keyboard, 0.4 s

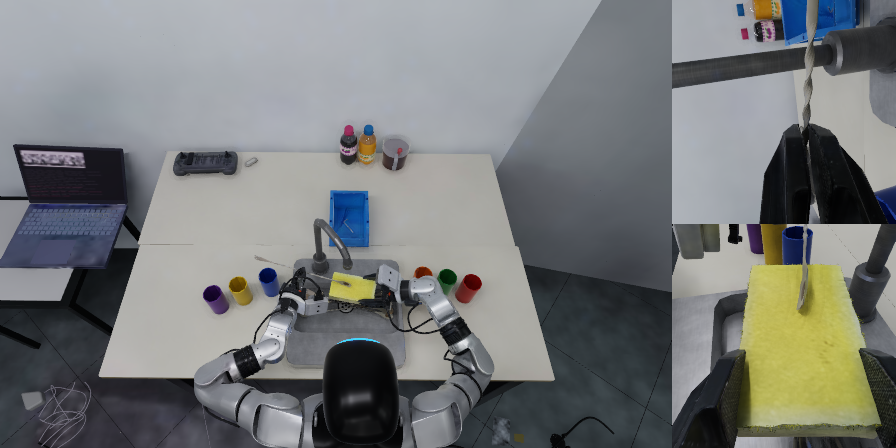R 62 947 409, -90 39 17, 19 1 98, 58. L -91 928 452, 24 26 93, -12 97 -24, 4. Camera 1086, 0 84 54, 100 1 0

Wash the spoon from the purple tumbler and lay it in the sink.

R> a1 f1 x23 L> d1 x4
